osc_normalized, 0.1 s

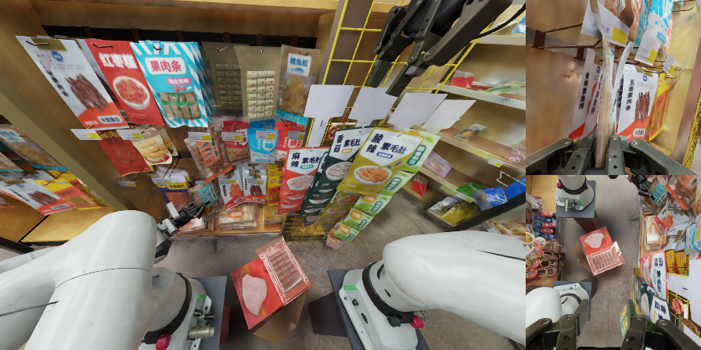R 213 -151 1162, -1 17 -99, 100 4 0, 49. L 437 333 529, 64 -77 6, -76 -62 19, 12. Camera -61 72 1217, 72 -6 -70, -5 -100 3

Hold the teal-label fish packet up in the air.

[0.000, 0.000, 0.000, 0.000, 0.000, 0.000, -0.14, 0.000, 0.000, 0.000, 0.000, 0.000, 0.000, 1.00]
